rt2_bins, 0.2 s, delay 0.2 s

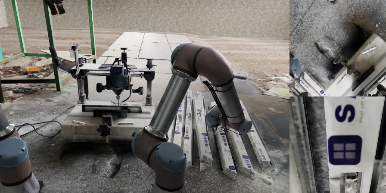R 562 -665 36, 50 -6 -87, 14 99 1, 41. L 261 158 714, 10 -25 -96, 78 63 -8, 87. Camera -765 -224 772, 93 2 -37, 3 -100 1

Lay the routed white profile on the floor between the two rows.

0 128 128 128 128 128 128 250 128 128 128 128 128 128 0
